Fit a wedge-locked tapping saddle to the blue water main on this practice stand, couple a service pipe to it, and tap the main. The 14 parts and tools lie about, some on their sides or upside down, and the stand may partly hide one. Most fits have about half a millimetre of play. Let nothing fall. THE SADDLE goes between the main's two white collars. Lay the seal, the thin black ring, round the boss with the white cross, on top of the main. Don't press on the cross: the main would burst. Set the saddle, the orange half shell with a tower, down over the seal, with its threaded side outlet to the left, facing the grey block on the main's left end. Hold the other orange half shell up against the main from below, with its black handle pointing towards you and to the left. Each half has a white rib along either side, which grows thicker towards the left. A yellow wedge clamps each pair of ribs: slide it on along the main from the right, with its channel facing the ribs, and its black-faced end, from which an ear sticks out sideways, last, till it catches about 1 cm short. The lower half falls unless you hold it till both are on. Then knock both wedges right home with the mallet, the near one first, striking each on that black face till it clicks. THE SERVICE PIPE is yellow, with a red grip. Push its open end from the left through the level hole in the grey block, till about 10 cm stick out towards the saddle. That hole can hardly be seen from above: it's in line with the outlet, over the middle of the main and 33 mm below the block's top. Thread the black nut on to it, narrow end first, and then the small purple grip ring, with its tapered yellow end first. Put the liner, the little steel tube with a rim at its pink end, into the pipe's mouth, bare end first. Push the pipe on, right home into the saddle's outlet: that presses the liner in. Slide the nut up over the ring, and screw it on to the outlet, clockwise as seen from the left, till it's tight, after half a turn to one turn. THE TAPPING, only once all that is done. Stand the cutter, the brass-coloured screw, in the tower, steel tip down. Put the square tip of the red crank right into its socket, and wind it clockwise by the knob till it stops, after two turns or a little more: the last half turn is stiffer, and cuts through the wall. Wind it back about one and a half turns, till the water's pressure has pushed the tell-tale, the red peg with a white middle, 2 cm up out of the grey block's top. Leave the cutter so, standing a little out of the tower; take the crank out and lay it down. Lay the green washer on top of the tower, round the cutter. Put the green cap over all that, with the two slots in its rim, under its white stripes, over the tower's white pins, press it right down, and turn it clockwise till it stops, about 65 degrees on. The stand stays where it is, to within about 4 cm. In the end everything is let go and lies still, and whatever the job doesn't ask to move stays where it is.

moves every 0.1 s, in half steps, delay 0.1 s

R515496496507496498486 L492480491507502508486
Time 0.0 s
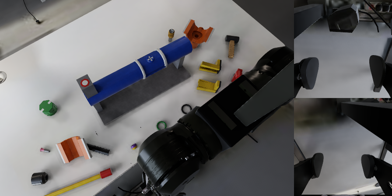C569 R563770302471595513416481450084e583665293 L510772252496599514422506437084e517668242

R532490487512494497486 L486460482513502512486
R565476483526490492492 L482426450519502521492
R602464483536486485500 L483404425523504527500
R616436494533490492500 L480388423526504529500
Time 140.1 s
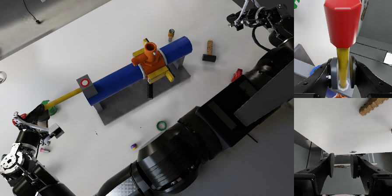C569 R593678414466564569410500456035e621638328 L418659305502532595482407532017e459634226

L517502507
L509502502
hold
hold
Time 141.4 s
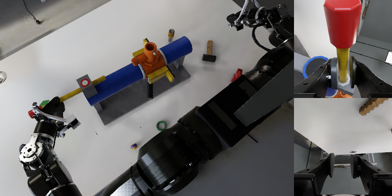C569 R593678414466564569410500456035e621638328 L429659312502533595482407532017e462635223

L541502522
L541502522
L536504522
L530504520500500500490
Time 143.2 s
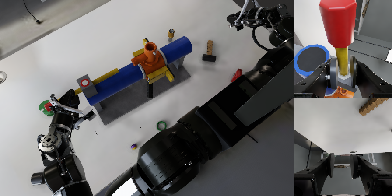C569 R593678414466564569410500456035e621638328 L439660317502532595482407532027e464638223

hold
hold
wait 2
L498494476
L498488452497500500500
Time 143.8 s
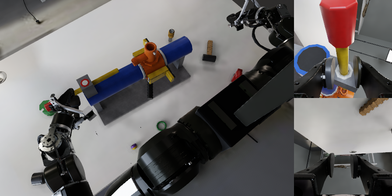C569 R593678414466564569410500456035e621638328 L439659317502532595482407532029e464638222

L491498428497486490535
L486510418503470480535
L480530426507456468522
L478542439508450462505
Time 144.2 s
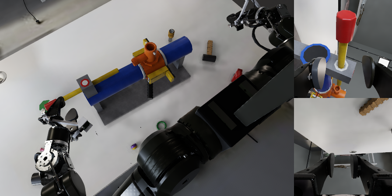C569 R593678414466564569410500456035e621638328 L434658303488529595466409523063e470634213

L476542448511446461500
L474538451511444461500
L474538451513444462500
L474538454513444462500
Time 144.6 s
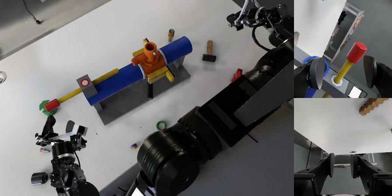C569 R593678414466564569410500456035e621638328 L428665293459528587439421497064e480639209

L474540454513444462500
L472536454515446463500
L464536454515444466500
L462536454515442466500
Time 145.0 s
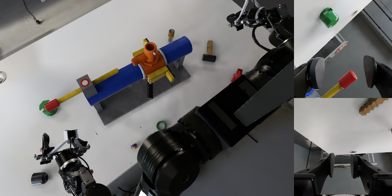C569 R593678414466564569410500456035e621638328 L422674283437536568428440465064e489647211

L460534456515442466500
L459534455515442466500
L462532454517444467500
L463532455517444467500
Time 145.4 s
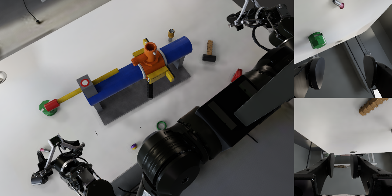C569 R593678414466564569410500456035e621638328 L415682273424549543437462433064e492654217

L464534454515444466500
L465534457516444465500
L465536457518442466500
L465536457518442466500
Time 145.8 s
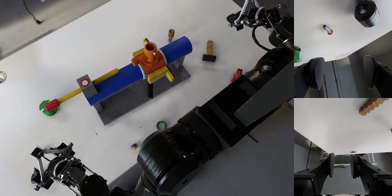C569 R593678414466564569410500456035e621638328 L409690262426565518462482409064e490659225

L468538459515446466500
L470534460514448468500
L477528468513454472500
L477520473512460477500
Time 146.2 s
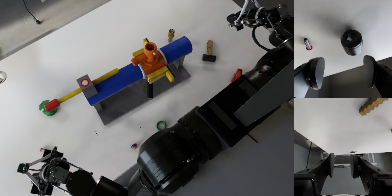C569 R593678414466564569410500456035e621638328 L405699254441581499495495400064e484660233

L484514481510472483500
L488508486507478488500
L493502492504488495500
L494496498
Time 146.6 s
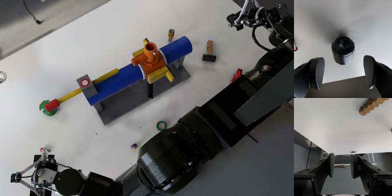C569 R593678414466564569410500456035e621638328 L404701251449586495509500400064e480660237

L496496499
L497498500
L497496500
hold
L497498500
L498498499
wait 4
L494514498500500497500
L490530497
L483540500
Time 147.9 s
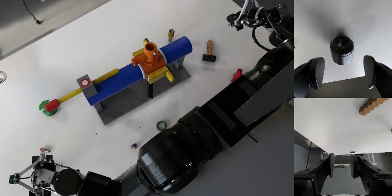C569 R593678414466564569410500456035e621638328 L402703250450586494512500401064e478659239

L482546504
L481536506
L482526507
L485508507502502501500
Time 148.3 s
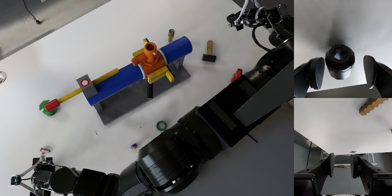C569 R593678414466564569410500456035e621638328 L399710249450587494511499401064e476659242

L492500507500502503500
L496498505500502503465
L499502504502502501465
L502502504500502500478
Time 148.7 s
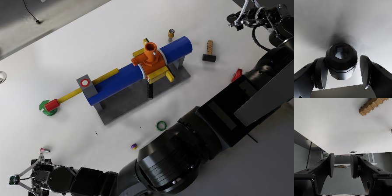C569 R593678414466564569410500456035e621638328 L397711250449586494511500401043e474658243

L502502504500502500487
L500502503500502500487
L502502501500500500487
hold
L496472499500500503490
L491446498498502506490
L490408520497512510490
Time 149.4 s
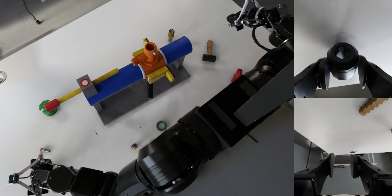C569 R593678414466564569410500456035e621638328 L397706252448585496509501400043e474658242

L491386536496522512490
L492384568495536516490
L496396589493546517490
L505400601491552518490
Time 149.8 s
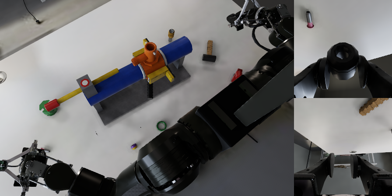C569 R593678414466564569410500456035e621638328 L397686264442581506487498401043e472656239

L504394602492552521490
L507390602493552522490
L511392603493554522490
L523396604494556525490e458462504
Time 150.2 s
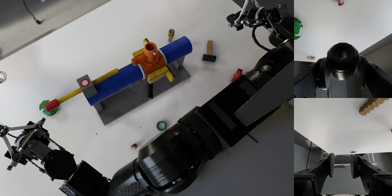C569 R593678414466564569410500456035e621638328 L399668284438574524452488413043e467652240

L530398604493556527490e456458505
L542408601491558528490
L551414600493560530490
L572430595493562530490
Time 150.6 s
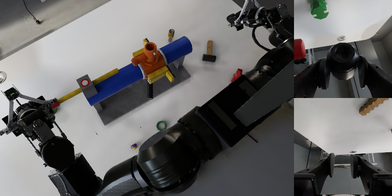C569 R593678414466564569410500456035e621638328 L406653302439567543427475436043e461646241

L584440589494562528490e477472508
L599456581494562528490e480476503
L605462570491562528490
L614474564493564527490
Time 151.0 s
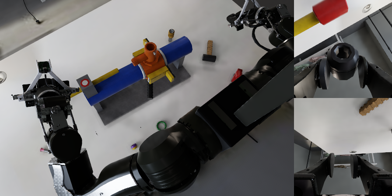C569 R593678414466564569410500456035e621638328 L424644319452560564413457475043e458643243

L618478562495564526490
L625484560497564525490
L626486558495564524490
L624490554495564524490e484484545
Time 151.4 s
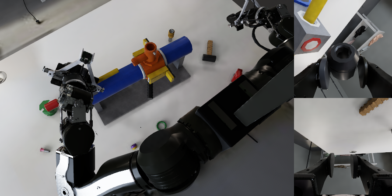C569 R593678414466564569410500456035e621638328 L450641332477558578423440521043e456642249

L625492553497564525490e481478553
L620498543495562526490
L618500539495560524490
L593518529495546516490e494488548
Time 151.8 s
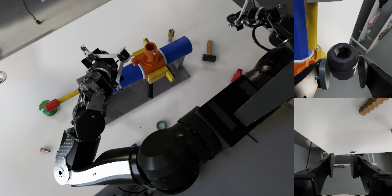C569 R593678414466564569410500456035e621638328 L474643340502561579450432554043e454640258

L569532521496534512490e496490529
L530540510498518509490
L510538507502506504490
L502528501e498500489
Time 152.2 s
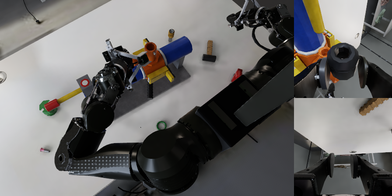C569 R593678414466564569410500456035e621638328 L483647344511561579464428560043e454639262

L504516498e494492495
L497502498
L492494501
L494496501
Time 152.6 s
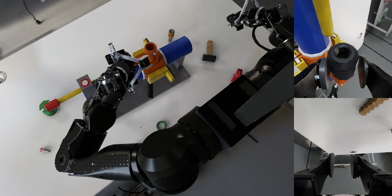C569 R593678414466564569410500456035e621638328 L484651343512562578464430562043e454640261

L496496502
L496498502
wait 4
L497512500501500496490
L493526500502498491490
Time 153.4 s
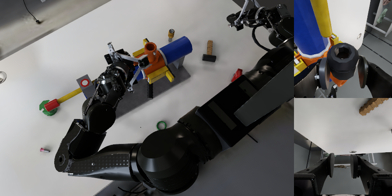C569 R593678414466564569410500456035e621638328 L483650344513560579464429560043e454640260

L491536498506496482490
L496538495512498474490e500498453
L500530493512500477490e495492459
L500522493509502484490
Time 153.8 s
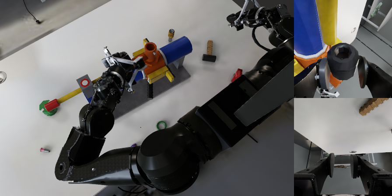C569 R593678414466564569410500456035e621638328 L483655345520551584453430554043e454641255

L504510498504502491490
L502510497
L502504497
L502504497
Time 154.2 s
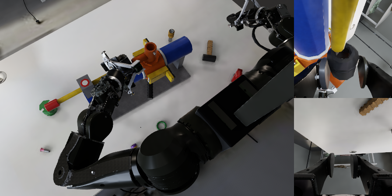C569 R593678414466564569410500456035e621638328 L483656345522548585451430552043e454640252

L502504497
L504504498
L503502500
L503502500
hold
L500502497
L496502495501502498490
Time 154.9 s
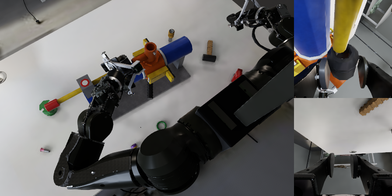C569 R593678414466564569410500456035e621638328 L483656344523548585451431552043e454640252

L495500494
L491502496
L490500497
L488500496
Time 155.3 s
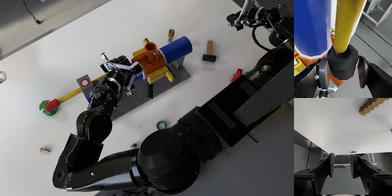C569 R593678414466564569410500456035e621638328 L482656344524547585451431552043e454640251

L489506494
L494514495
L495518496e495492496
L498518499498500503490e494492501
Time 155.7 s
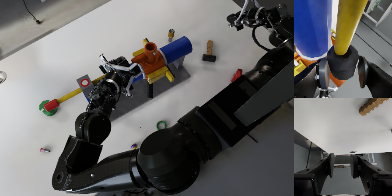C569 R593678414466564569410500456035e621638328 L482658343524547585450431552043e454639250

L498512499493502512490
L496502502493502520490
L494502501489502524490
L497504500488502526490
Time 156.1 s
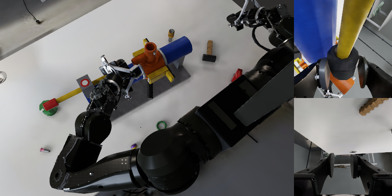C569 R593678414466564569410500456035e621638328 L480660342519553583456429556043e453638251

L493504500490500520490
L491502496492500514490e486476509
L492500497495500506490e486478505
L494498498
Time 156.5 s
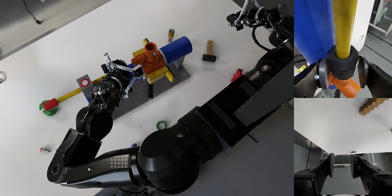C569 R593678414466564569410500456035e621638328 L479661342513561578465429561043e452636254

L494498501
hold
hold
hold
L488502493499498502509
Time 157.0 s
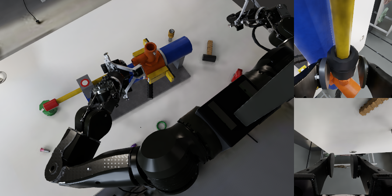C569 R593678414466564569410500456035e621638328 L479661342513561578465429561043e451635253

L477502488
L463502480499496502500
L449502475
L441502472
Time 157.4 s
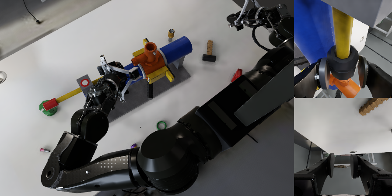C569 R593678414466564569410500456035e621638328 L474660339513561578465429561043e450632249

L443500470e490462460
L455500474e492464467
L463498480
L480498490502500501500
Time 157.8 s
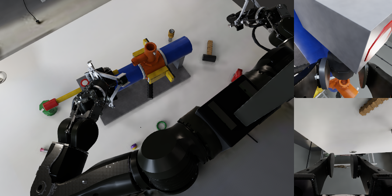C569 R593678414466564569410500456035e621638328 L466660334512561578465429561043e449627243

L492500497
L498500499500502500514
L500500500500500500513
L497500500500500500508
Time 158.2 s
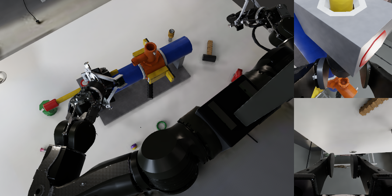C569 R593678414466564569410500456035e621638328 L466660333513561578465429561055e449626242

hold
hold
hold
hold
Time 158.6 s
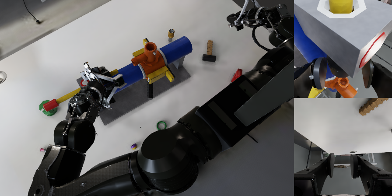C569 R593678414466564569410500456035e621638328 L465660333513561578465429561056e449624240

L497486480
L497474460500502503500
L512474430498490493490
L526480410494480481490
L540522408491466468494
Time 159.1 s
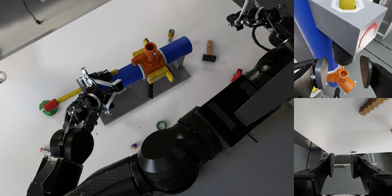C569 R593678414466564569410500456035e621638328 L467655322512560579457431559047e450620233

L542556419486454462500
L546588424482450457500
L541596431486448458500
L539598430487446461500
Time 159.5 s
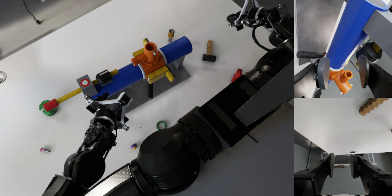C569 R593678414466564569410500456035e621638328 L471667310497562579423448538047e454619225

L544596430486448462500
L551588431487446461500
L551580431487444461500e545564473
L551580428487442461500e559568464
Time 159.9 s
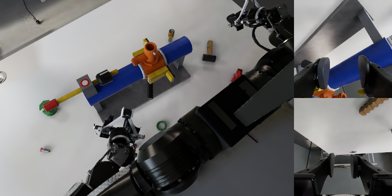C569 R593678414466564569410500456035e621638328 L477682298482568571405469506047e459627221

L548582421488432462500
L556584417486438462500
L555582416487436463500
L551574421485444467500
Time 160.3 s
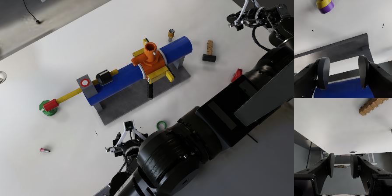C569 R593678414466564569410500456035e621638328 L482695286470575559406488468047e474637213

L547558433487454471500
L534536458494468481500e584512470
L524526471497476488500e571508478
L519516481497486490500
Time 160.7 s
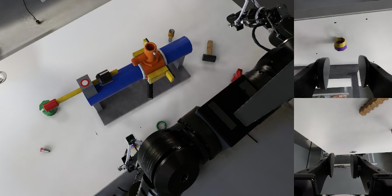C569 R593678414466564569410500456035e621638328 L488703277468582547416498446047e490642206

L512506491499494494500
L505502496
L504502498
L504502498
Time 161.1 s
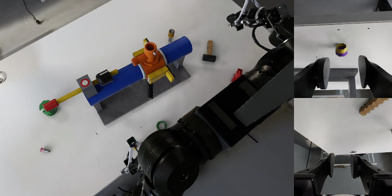C569 R593678414466564569410500456035e621638328 L489704277468583546417499445047e494642205

L504502498
L504500498
hold
hold
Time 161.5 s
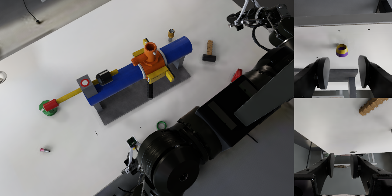C569 R593678414466564569410500456035e621638328 L489704276469583546417499444047e494643205

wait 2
L495512506
L492524514
L486536522e534532518
L483538530e542538521
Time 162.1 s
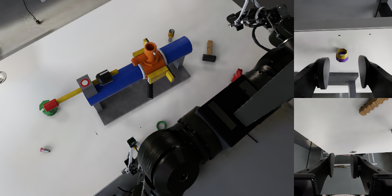C569 R593678414466564569410500456035e621638328 L489707277470584546416500445047e496644206

L485534524
L489524522
L493510517
L496502512503502500500e529510504
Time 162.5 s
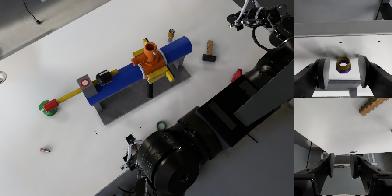C569 R593678414466564569410500456035e621638328 L487713281469584545417500444047e502649209

L497500508503502500464e534506501
L498502499500498500464
L504502495498500499477
L501502498497500500488
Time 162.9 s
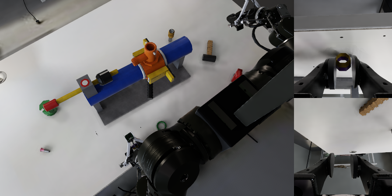C569 R593678414466564569410500456035e621638328 L487713282470583547417501445023e505651210

L503502500498502499488
L501502498498500499488
hold
L497476500502500501490
L496450502
